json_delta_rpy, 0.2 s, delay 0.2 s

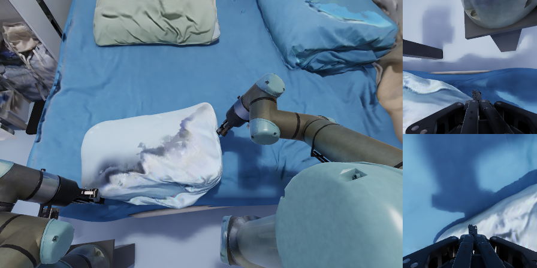R 423 -183 63, 3 34 -94, -78 59 19, 0. L 204 262 53, -11 -43 -90, 2 90 -43, 0. Camera 84 -18 759, 43 -12 -89, -12 -99 7

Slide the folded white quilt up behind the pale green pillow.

{"right": {"position": {"x": -0.3, "y": 0.3, "z": -0.6}, "rotation": {"roll": 0.2, "pitch": -0.3, "yaw": -0.5}}, "left": {"position": {"x": 10.3, "y": 4.9, "z": -0.1}, "rotation": {"roll": 0.0, "pitch": -0.8, "yaw": -0.5}}}
